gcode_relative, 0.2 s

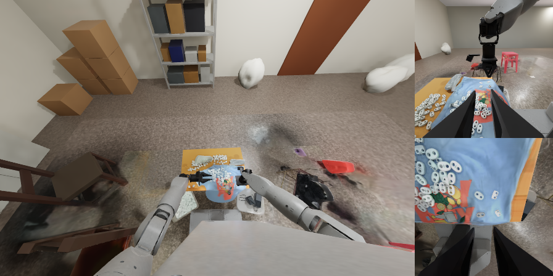R 362 -188 78, -2 4 -100, 0 -100 -4, 31. L 385 48 166, 2 -100 1, -100 -2 0, 25. Base. Camera 163 60 1072, 54 1 -84, 0 -100 -2

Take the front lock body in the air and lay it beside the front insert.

T1 G91 G1 X-5.2 Y1.7 Z-2.1 A0.1 B0.3 C0.2 S32.5
T2 G91 G1 X0.0 Y0.0 Z0.0 A0.0 B0.0 C0.0 S26.7
